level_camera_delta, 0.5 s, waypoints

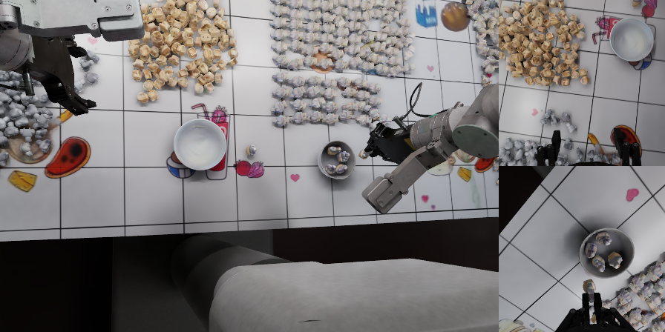R 443 627 119, 1 100 0, -75 0 67, 7. L -70 571 188, 42 90 9, 21 0 -98, 69. Camera 707, 30 95 12, 95 -30 0

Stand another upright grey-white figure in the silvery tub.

R434499493500478501496 L500500500500500500501
